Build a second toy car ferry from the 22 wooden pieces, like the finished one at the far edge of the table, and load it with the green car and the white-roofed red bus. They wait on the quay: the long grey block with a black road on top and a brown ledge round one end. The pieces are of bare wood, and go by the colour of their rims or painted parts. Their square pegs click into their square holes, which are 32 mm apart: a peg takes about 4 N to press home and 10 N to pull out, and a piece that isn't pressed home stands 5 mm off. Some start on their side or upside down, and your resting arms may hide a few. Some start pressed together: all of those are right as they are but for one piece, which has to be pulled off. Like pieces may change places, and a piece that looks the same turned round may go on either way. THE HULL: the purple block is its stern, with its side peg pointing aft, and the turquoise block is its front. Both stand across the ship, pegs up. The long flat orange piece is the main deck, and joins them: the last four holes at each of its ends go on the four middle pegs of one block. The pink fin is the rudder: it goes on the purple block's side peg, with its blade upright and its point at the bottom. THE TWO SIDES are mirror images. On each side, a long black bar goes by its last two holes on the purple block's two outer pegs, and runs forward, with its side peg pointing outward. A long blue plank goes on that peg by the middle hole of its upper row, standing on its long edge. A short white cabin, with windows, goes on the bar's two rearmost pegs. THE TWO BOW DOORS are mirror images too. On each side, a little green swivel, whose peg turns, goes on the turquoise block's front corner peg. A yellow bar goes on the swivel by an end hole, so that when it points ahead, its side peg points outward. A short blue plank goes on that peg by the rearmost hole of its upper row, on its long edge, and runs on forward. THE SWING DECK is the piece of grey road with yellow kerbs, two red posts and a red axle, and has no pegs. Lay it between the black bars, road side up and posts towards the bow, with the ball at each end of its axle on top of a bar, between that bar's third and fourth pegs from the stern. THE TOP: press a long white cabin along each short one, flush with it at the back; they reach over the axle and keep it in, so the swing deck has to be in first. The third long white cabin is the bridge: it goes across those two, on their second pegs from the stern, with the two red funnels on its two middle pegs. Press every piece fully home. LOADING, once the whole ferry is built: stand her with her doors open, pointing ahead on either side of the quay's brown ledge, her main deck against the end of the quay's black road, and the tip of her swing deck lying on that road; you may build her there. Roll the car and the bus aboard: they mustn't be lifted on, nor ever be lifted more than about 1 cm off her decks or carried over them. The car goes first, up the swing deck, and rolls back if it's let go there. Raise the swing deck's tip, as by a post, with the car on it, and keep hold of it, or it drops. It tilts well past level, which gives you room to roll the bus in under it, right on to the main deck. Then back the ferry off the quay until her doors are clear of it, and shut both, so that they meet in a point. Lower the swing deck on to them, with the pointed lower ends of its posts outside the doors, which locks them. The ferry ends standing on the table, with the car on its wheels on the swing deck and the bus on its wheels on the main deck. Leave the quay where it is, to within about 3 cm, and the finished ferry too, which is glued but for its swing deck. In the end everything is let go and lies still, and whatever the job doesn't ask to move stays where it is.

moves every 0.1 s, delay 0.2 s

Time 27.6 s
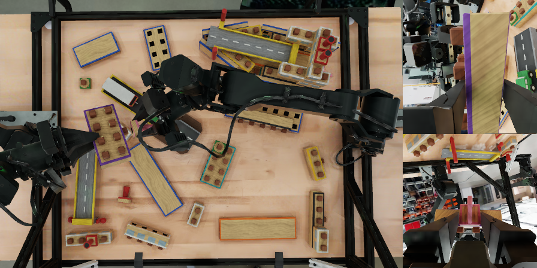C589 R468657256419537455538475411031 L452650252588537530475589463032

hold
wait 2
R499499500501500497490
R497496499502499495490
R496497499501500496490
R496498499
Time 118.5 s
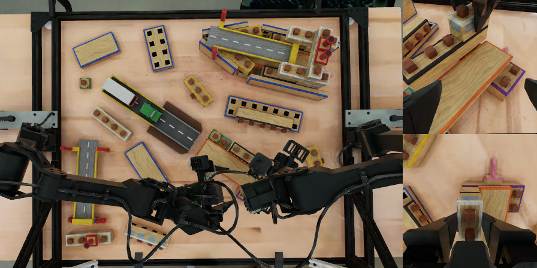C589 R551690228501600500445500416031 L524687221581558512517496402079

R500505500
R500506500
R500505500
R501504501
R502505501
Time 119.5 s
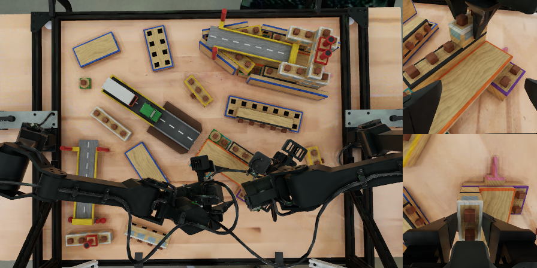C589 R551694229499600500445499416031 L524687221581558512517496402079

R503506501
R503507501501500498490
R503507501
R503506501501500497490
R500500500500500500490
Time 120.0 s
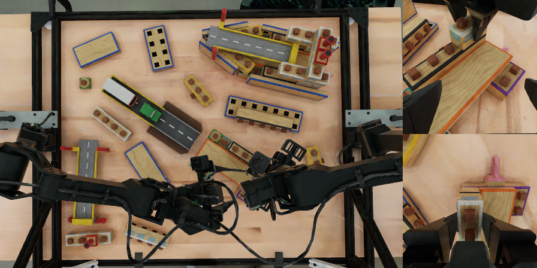C589 R551695229499600500445499416031 L524687221581558512517496402079

R500500500500500500490
R502503501
R501502500
R501502500
R501501501
R501501502501500500524
R501502501501500500524
R501502500500500499521
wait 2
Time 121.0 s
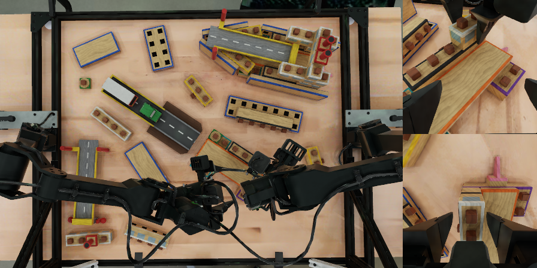C589 R551695229500600501445500416054 L524687221581558512517496402079

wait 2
R501487501
R501472501
R498467517500495500507
R496471534501491500507
R497483551501486501500
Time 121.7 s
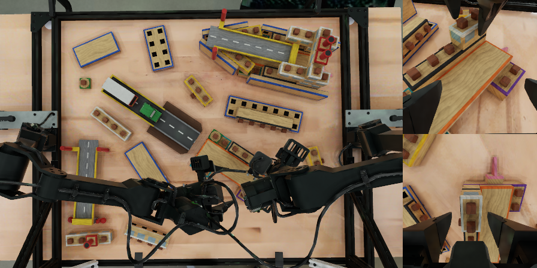C589 R551687231501600500446501416056 L524687221581558512517496402079

R501494559501484501500
R506512558501484500500
R509523553501484499500
R510525540501488499500
R510520529501491500500
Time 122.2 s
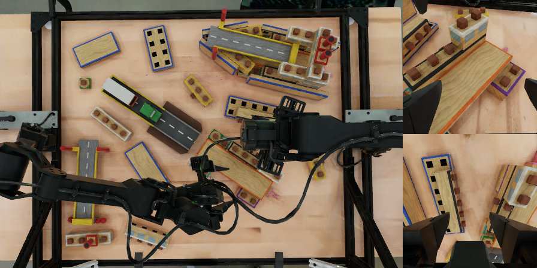C589 R552687257501600500470500405060 L524687221581558512517496402079

R506510514500496500500
R501503504
hold
hold
hold
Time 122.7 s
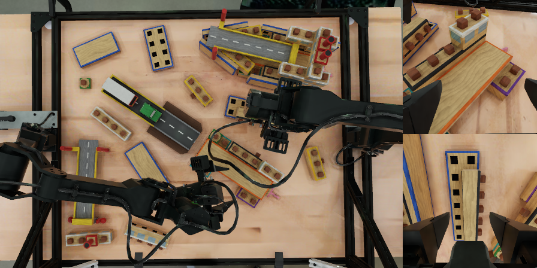C589 R554692265502600500477500403060 L524687221581558512517496402079

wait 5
R499508500500499501500
R499518500
R499523499
R499524500
R500520500
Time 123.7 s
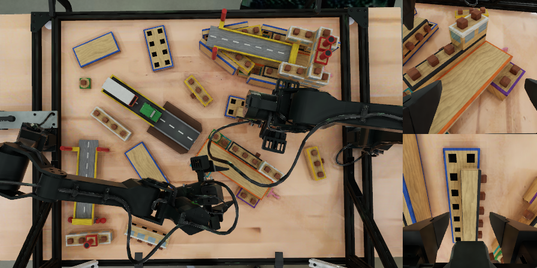C589 R554697265500600500478500402060 L524687221581558512517496402079

R500516500
R501509499
R501503500
R501500500500500500460
R500500500500500501460
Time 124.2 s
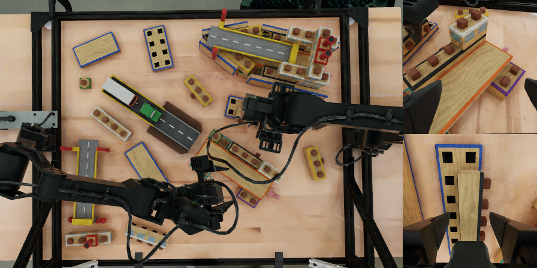C589 R554704265500600500478500402060 L524687221581558512517496402079

R501500500500500500460
R501500500500500500470
R500500500500500500470
R499500500500500500470
hold
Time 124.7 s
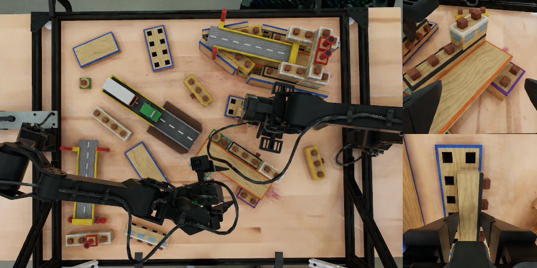C589 R554704265500600500478500402032 L524687221581558512517496402079

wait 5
R501488500 L501491504508506499500
R500476499 L502483509516512499500
R494464491496504505490 L502475514525518499500
R489460483492508509490 L502469516530521499500
R485456473486511512490 L500467518533522498500
R485456468483511512490 L500467519532522498500
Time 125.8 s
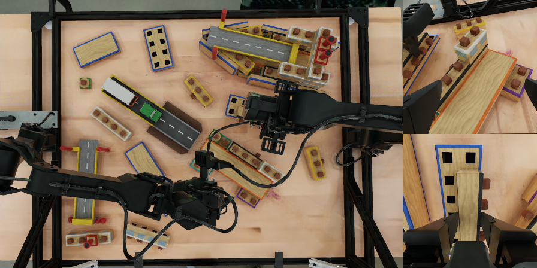C589 R551692262495600495473494404032 L525678226584554510495526404079

R486456463480512512490 L499467518532521497500
R488457461479512512490 L498469518533520497500
R492463458476511511490 L497473515528516497500
R494469457474509510490 L497480512523513498500
R497478466478506507490 L498489506511507498500
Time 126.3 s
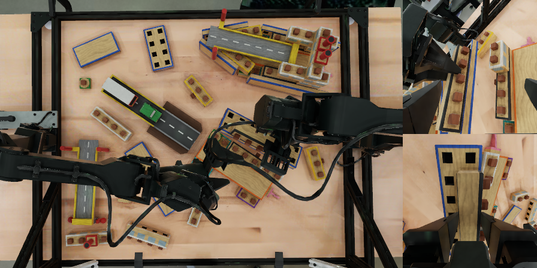C589 R545671243472590466459457420032 L524662235588547506466571439079

R500483475484504505490 L499497502504502499500
R501491488492501502490
R500496496
hold
hold
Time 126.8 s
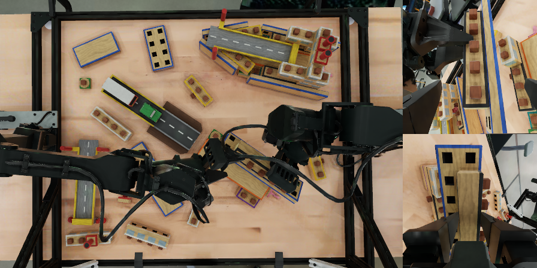C589 R544665233464578448457437435032 L524660236589545505464577448079

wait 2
L509504499
L517506499499500499500
L521508500
L521509501
L519507500
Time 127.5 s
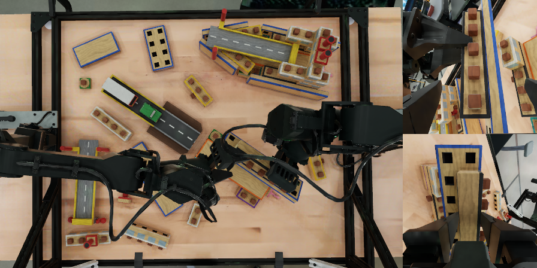C589 R544664233464578448457437435032 L529662236589545505464577448079

L516507500
L509504501
L503502500
L500499499500500500460
L500500500500500500460
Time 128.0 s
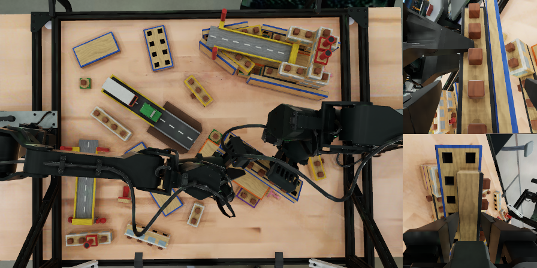C589 R544664233464578448457437435032 L535665237589545505464577447079

L500499499500500500460
L500500500500500500460
L500499500500500500460
L500499500500500500460
L500500500500500500460
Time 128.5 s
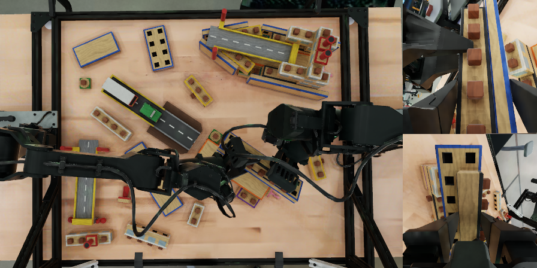C589 R544664233464578448457437435032 L535665236589545505464577447048

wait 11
R500500501500501500517
R500500500500500500517
R501500500500500500516
hold
hold
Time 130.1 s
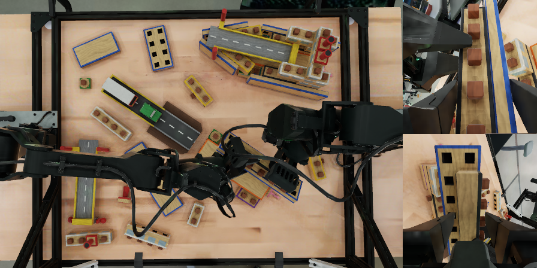C589 R544664233464577448457437435047 L535666236589545505464577447048

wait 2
R505491506
R510481513
R516475516506498507500
R520475516511496512500
R521481513519494519500 L498506492492501504490
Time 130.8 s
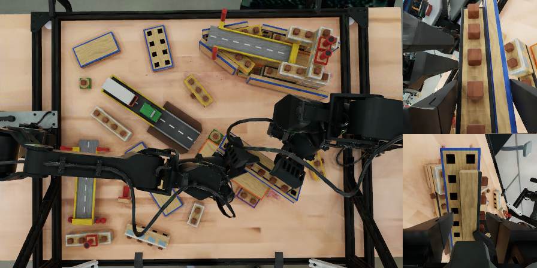C589 R548658237462577450459437434048 L535665236589545505464577447048

R520487511523494524500 L495516485484503509490
R520493509525494526500 L489524476475504515490
R519496512525496525500 L485528471470504519490
R517502513525497525500 L481527471468501523490
R516508515525498526500 L478524472469500524490
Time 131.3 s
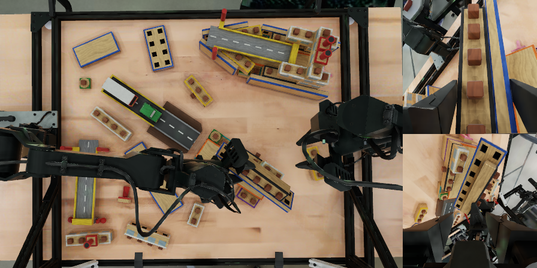C589 R558652243435571472490456411048 L531673228580559486451550429048

R512516516525501526500 L479523477474499522490
R509520518525503527500 L481523480478498519490
R505519516520504522500 L489524489488498511490
R502516513515503518500 L496526496495499505490
R500508506508501509500 L499517499
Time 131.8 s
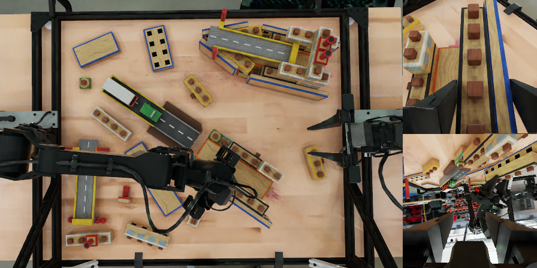C589 R563659251409540497501495400048 L522685217559570460446499416048

R500503502503501503500 L500506501
hold
hold
hold
hold
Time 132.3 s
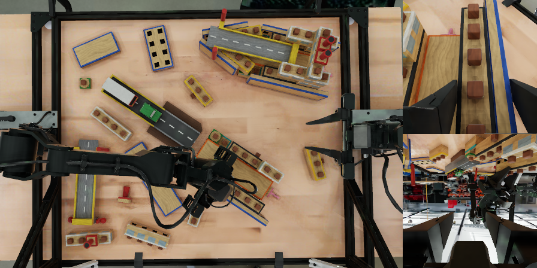C589 R563661253405532501499501400048 L522689217559571460446498416048

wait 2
L500502500
L500504500
L499505499501500500490
L500505500
L500506500
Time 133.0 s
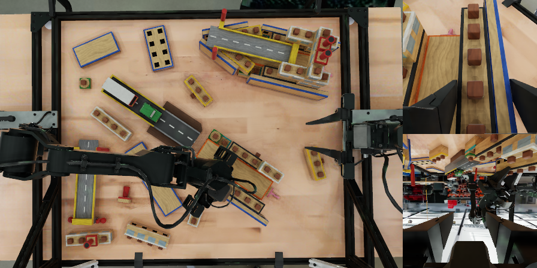C589 R563661253405532501499501400048 L522690217559570460446498416048

L500506500
L499507500
L500506500
L500507501
L500504500
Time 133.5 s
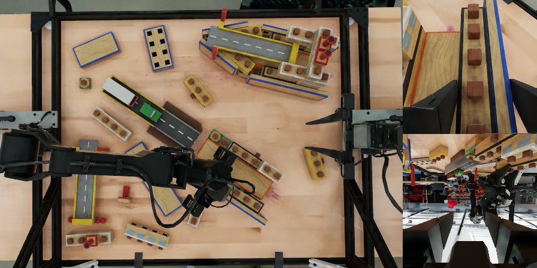C589 R563661253405532501499501400048 L522692217559571461446499416048

L500505500
L500505500
L500506500
L499505500
L499506500
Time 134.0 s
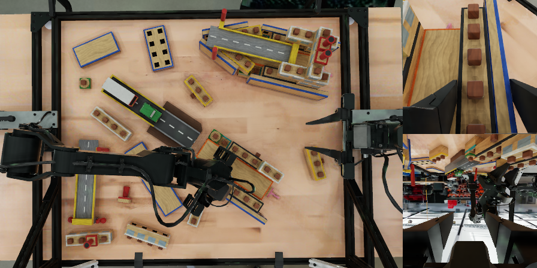C589 R563661253405532501499501400048 L522694217559571461446499416048

L499506500
L500506500
L500505500
L500505500
L499506501
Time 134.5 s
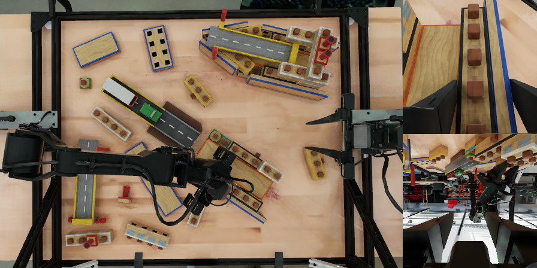C589 R563661253405532501499501400048 L522696217559571461446499416048

L499506500
L499505500
L499506501
L498506501501500502490
L498507501
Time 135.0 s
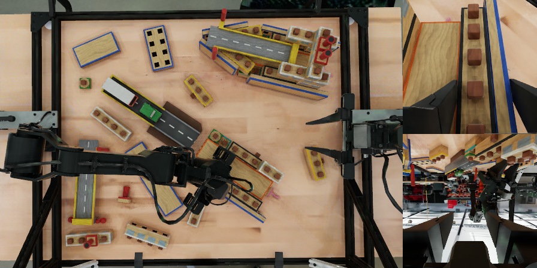C589 R563661253405532501499501400048 L522697217559570461446499416048

L498506501
L498506501
L498505501
L498505501
L499505501
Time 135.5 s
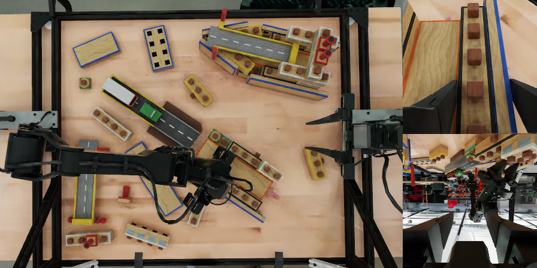C589 R563661253405532501499501400048 L522698217559571461446499416048

L498505501
L498504501
L499503501
L500502500
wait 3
R496498493503495492480 L500499500
R492496487506491484480 L501496498499501499490
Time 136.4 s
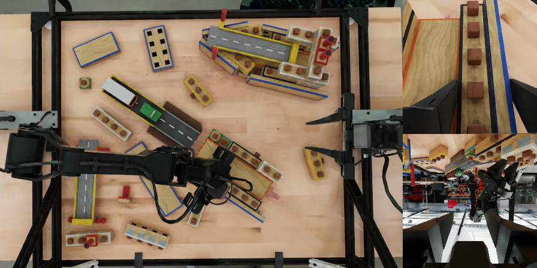C589 R563661253405532501499501400048 L522698217559571461446499416048

R485494479509486477487 L501497499499500499523
R479496475511483473500 L500499499500500499523
R474500471512481472500 L492488505500500499520
R472504469512480473500 L484476510
R471512465512480473500 L482459512496500494511
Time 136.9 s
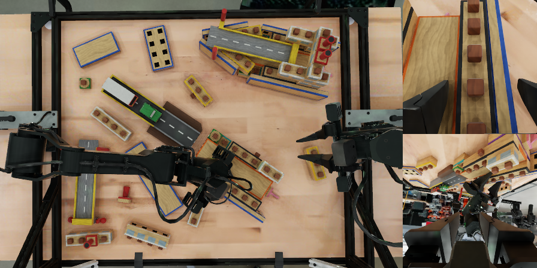C589 R556659242426567489526513404029 L520698218558571461446499416069

R471517463513479474500 L484449509492499490511
R472524461513479475500 L488452504491499489507
R474530460513479476500 L491461501492499491500
R479535460512480477500 L495479500495500495500
R484537461511480478500 L498490500498501497500
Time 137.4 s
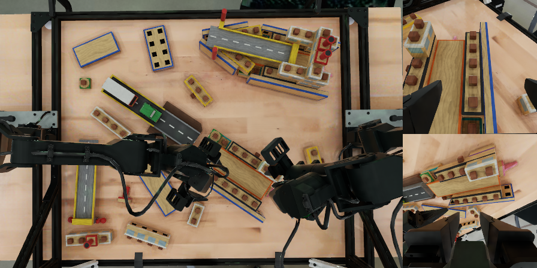C589 R542670223470595489564512424029 L513678222567559456447497415079

R489536468509484482500 L500497499
R493533475507487486500 L500497498
R497528486504493492500 L501495498
R498523493502497497500 L501496499
R499513498 L501496499
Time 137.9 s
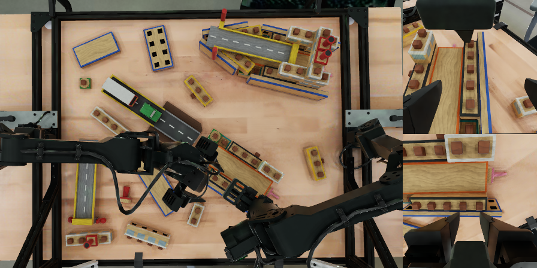C589 R538687209500600500583500445029 L512677222568557454446496416079

R499504499
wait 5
R500503500
R500505499
R501506500
R501505501500500499500
